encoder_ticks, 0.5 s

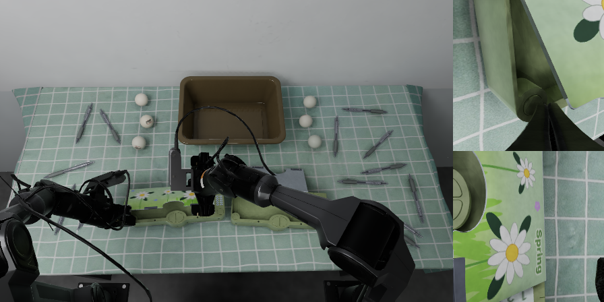R joints 53 109 -77 4 38 -41, 262 74 106, 18 33 -92, 98 2 20, 87. L joints 22 97 -31 -44 55 52, 194 241 58, 0 -56 -83, 2 -83 56, 0. Camera 4 12 871, 42 -2 -91, -2 -100 1
2652,3289,1171,2089,2481,1587,87,2300,3150,1690,1551,2674,2641,0

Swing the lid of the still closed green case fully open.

2601,3317,1066,2140,2575,1525,38,2294,3146,1694,1559,2659,2635,0
